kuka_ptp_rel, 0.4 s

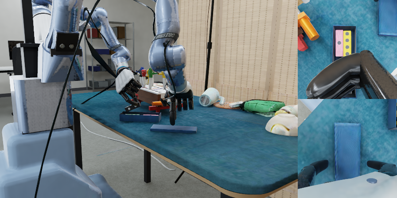R joints 48 -78 -40 -74 -85 79 2, 303 -297 37, -19 17 -97, 69 72 -1, 69, tips -10 82 130, -22 138 146, -25 79 89, -39 79 74, -58 82 68. L joints -89 -105 12 -55 125 62 23, 263 -118 68, 30 -27 -92, -66 -75 1, 17, tips 2 98 117, 24 113 142, 24 77 86, 39 75 74, 56 75 66. Camera -234 -966 266, 54 82 -18, 84 -55 0

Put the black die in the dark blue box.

R: GRIP(74.6)
L: PTP_REL {A1 -2.67, A2 -1.15, A3 0.65, A4 0.86, A5 -0.11, A6 -1.95, A7 -2.77}
L: GRIP(0.0)
